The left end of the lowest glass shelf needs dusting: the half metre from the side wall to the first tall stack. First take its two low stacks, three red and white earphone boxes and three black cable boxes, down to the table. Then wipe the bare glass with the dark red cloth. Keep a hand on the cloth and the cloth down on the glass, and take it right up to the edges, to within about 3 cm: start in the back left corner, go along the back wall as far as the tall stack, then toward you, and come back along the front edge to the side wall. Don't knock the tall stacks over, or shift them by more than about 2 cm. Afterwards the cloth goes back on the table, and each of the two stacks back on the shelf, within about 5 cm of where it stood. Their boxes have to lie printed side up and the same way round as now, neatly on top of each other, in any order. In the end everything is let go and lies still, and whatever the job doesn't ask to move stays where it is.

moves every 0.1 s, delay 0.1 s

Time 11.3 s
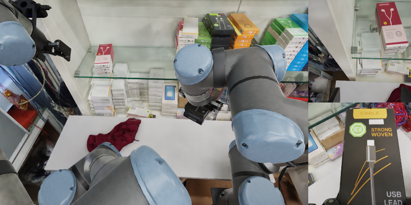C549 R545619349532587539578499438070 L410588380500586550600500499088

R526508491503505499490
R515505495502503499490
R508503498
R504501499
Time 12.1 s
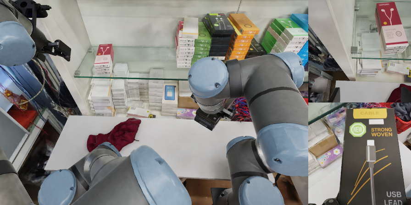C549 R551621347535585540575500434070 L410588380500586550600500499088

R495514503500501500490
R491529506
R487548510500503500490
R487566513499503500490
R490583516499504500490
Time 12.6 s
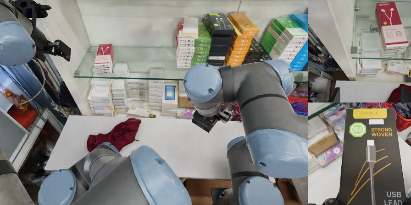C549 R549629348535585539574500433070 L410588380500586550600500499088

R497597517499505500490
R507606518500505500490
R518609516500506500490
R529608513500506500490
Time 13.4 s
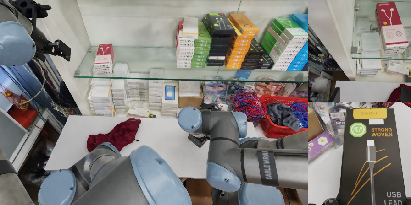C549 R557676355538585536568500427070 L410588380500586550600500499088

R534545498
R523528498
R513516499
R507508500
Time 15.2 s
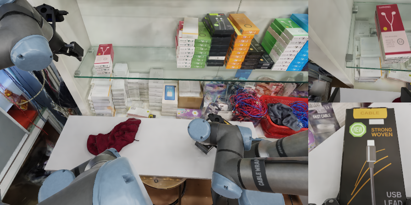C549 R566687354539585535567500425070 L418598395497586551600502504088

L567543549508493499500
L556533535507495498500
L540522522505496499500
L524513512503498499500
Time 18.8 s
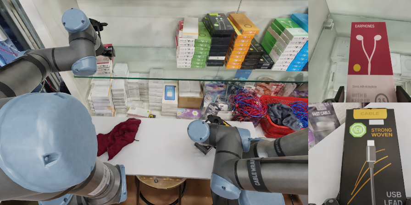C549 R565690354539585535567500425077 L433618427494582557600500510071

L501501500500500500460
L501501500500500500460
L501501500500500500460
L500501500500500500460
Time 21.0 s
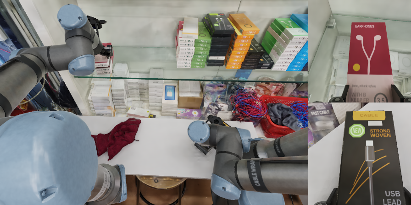C549 R566690354539585535567500425088 L434614422494582557599500510062

L501496495
L501496495
L501496496
L500497496
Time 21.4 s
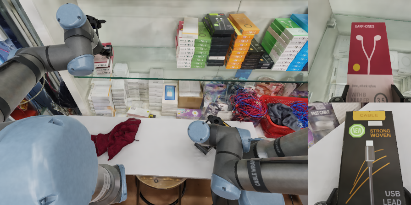C549 R566690354539585535567500425088 L434613420494582557599500510062

L500497496
L500497496
L500497496
L500497496
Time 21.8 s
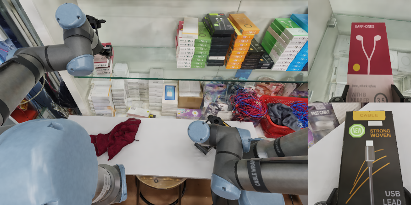C549 R566690354539585535567500425088 L434612420494582557599500510062

L500497496
L501496496
L501496496
L501497497
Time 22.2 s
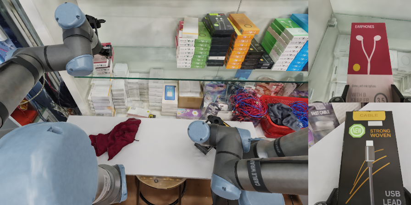C549 R566690354539585535567500425088 L434612419494582557599500510062

L500498498
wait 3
L507499496
L525498485499502500490
L551497467499504500490
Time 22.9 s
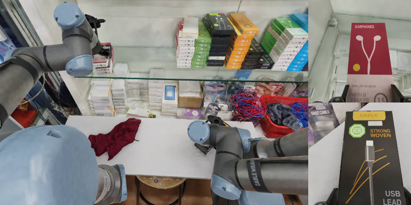C549 R565690354539585535567500425088 L435611418494582557600500510062

L577497444498507500490
L598497419498509500490
L581498430498507500490
L586499412499508500490
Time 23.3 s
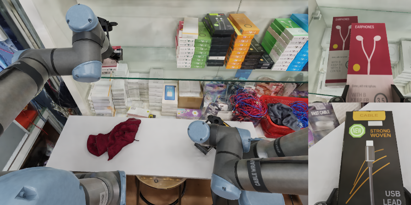C549 R565690354539585535567500425088 L454611404498583556600500504062

L584500396499509500490
L565501414500508500490
L563502399500509500490
L555504392501510500490
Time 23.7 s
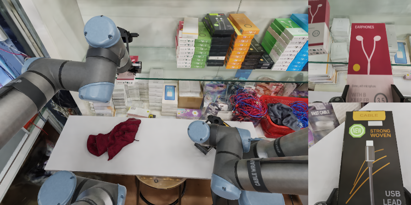C549 R565690354539585535567500425088 L473610383502583555600500497062

L548505384501510500490
L538506386502510500490
L526506401502509500490
L516505425502507500490
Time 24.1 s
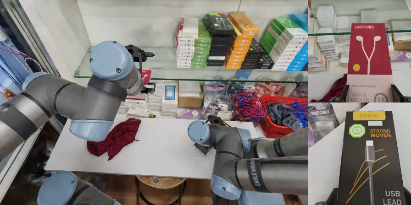C549 R565690354539585535567500425088 L484611359506583556599500490062

L508504451501505500490
L504502472501503500490
L502501486
L501500493
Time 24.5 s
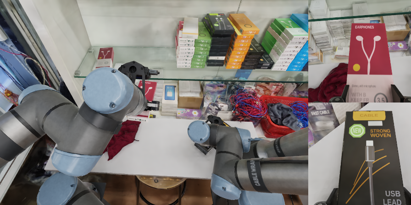C549 R565690354539585535567500425088 L487612345508582557599500485062

L501500497
hold
hold
hold
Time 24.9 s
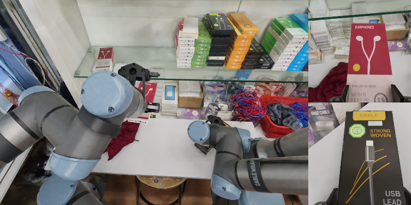C549 R565690354539585535567500425088 L487612343509582557599500485062

L501502502
L504507506
L510516512
L516526519
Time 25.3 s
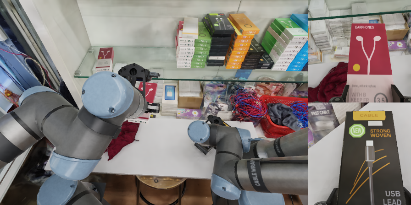C549 R565690354539585535567500425088 L487613344509582557599500485062

L521538526
L526549531
L528561533500501500490
L529571533
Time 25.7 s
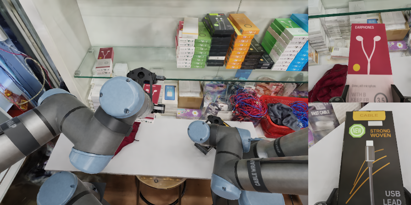C549 R565690354539585535567500425088 L492621349509582557599500485062

L528580531
L525586527500502500490
L521591521
L515593514
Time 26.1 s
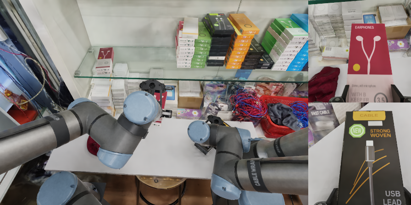C549 R565690354539585535567500425088 L499642358509582557599500484062

L510592507500502500490
L504589499
L499584493
L494577488500502500490
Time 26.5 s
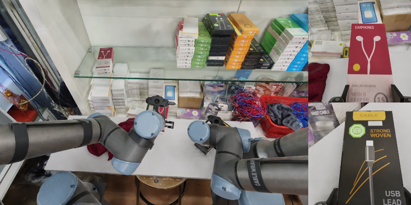C549 R565690354539585535567500425088 L502664360510582557598500482062

L491569484
L488560482
L488550481
L488540482
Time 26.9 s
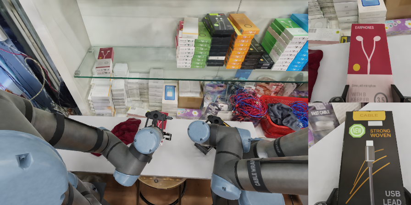C549 R565690354539585535567500425088 L500681356510582556598500481062

L489530484
L492521488
L494513493
L497507496
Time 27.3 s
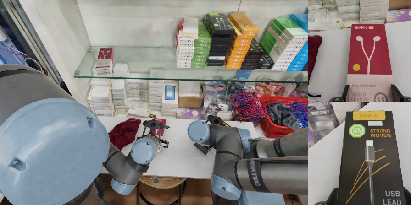C549 R565690354539585535567500425088 L497687352511582556598500481062

L498504498
hold
hold
hold
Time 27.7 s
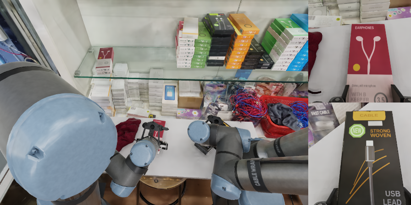C549 R565690354539585535567500425088 L497689351511582556598500481062

hold
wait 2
L500505501
L501511501
L501511501500501500525
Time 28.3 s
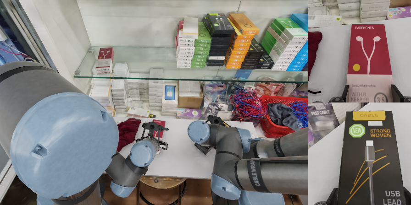C549 R565690354539585535567500425088 L497689352511582556598500481062

L500509500500501500525
L500506500500501500525
L500503500500500500525
L500502500500500500524
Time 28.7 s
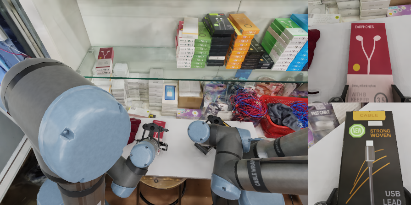C549 R565690354539585535567500425088 L497691352511582556598500480071

L500501500500500500509
hold
hold
hold
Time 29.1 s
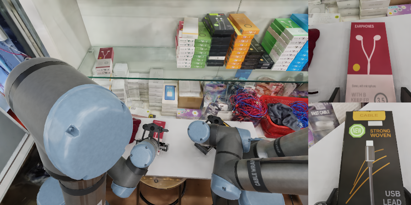C549 R565690354539585535567500425088 L497692352511582556598500480087

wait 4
L499486498
L499472497
L489455506500499500500
L480443514499497500500
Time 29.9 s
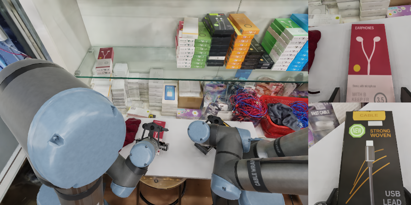C549 R565690354539585535567500425088 L497689351511582556598500480087

L468438528499496499500
L459437538499494499500
L452437545499493499500
L461452536500495500500
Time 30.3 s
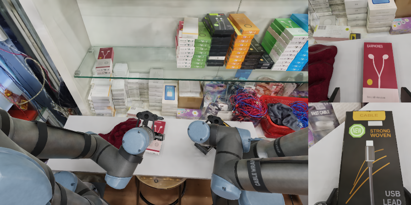C549 R565690354539585535567500425088 L489673358509582556599500484087

L459452539500494500500
L457452541500494500500
L453447546500494500500
L449443549499493500500
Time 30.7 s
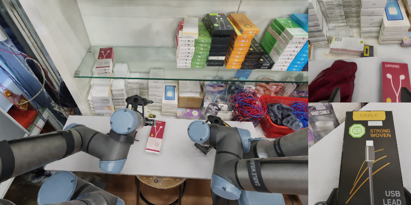C549 R566690354539585535567500425088 L480663367507583556599500489087

L460455538499495500500
L459453539499494500500
L457452541500494500500
L453447546500494500500
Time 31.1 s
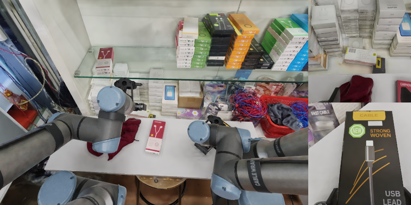C549 R566690354539585535567500425088 L469651377504583555600500494087

L449443550500493500500
L460455539500495500500
L459453540499494500500
L457452541499494500500
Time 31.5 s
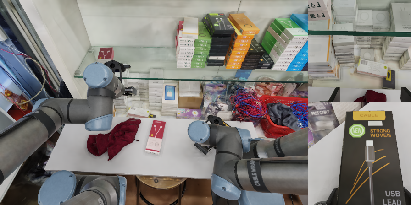C549 R566690354539585535567500425088 L458639388501583555600500499087

L453447546499494500500
L449444549499493500500
L460456539500495500500
L459455539500494500500
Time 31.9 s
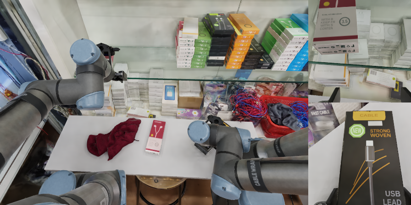C549 R566690354539585535567500425088 L447627398498584555600500504087

L465461534500495500500
L467463532500495500500
L476473524500497500500
L484482516
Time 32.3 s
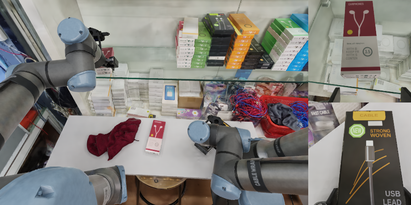C549 R566690354539585535567500425088 L438617407495584554600500509087

L491490509
L496495505
L498497502
L499499501
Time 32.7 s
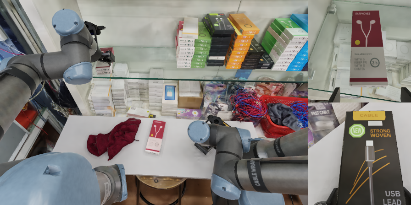C549 R566690354539585535567500425088 L435614409495584554600500510087

hold
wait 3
L500502505
L500503511
L499504517
